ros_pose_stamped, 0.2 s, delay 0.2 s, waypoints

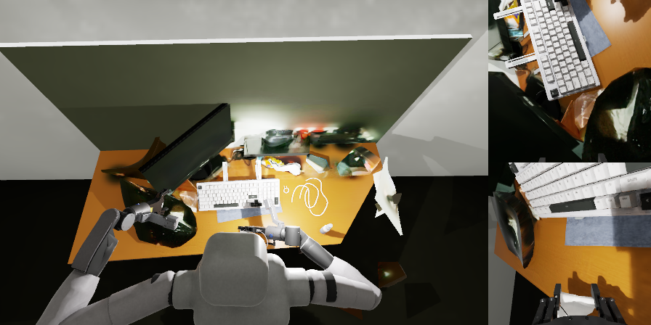R 256 -13 77, 24 76 -60, 15 -64 -75, 39. L 341 318 233, 52 -31 -80, -77 24 -59, 70. Camera -8 0 1258, 46 -1 -89, -1 -100 1
right_pose: {position: {x: 0.2557, y: -0.0132, z: 0.0767}, orientation: {x: -0.895, y: -0.016, z: -0.141, w: 0.423}}
right_gripper: {position: 0.0392}
left_pose: {position: {x: 0.3413, y: 0.3179, z: 0.2330}, orientation: {x: -0.543, y: 0.778, z: -0.290, w: 0.130}}
left_gripper: {position: 0.0698}

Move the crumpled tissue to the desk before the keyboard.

right_pose: {position: {x: 0.2300, y: 0.0872, z: 0.0604}, orientation: {x: -0.876, y: -0.244, z: -0.172, w: 0.378}}
right_gripper: {position: 0.0283}
left_pose: {position: {x: 0.3411, y: 0.3176, z: 0.2332}, orientation: {x: -0.543, y: 0.778, z: -0.289, w: 0.130}}
left_gripper: {position: 0.0704}
